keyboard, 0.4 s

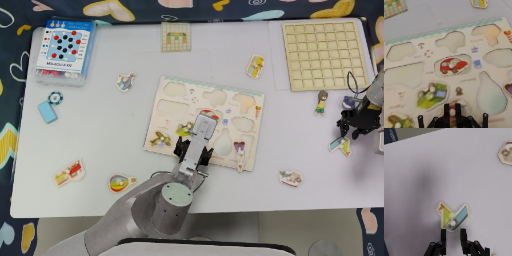R 389 788 213, -7 94 -33, -98 0 22, 21. L 2 803 191, 19 72 67, 94 8 -34, 8. Camera 839, -1 96 28, 100 1 0

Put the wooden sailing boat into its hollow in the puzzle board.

R> f7 s3 L> f3 k1 x3
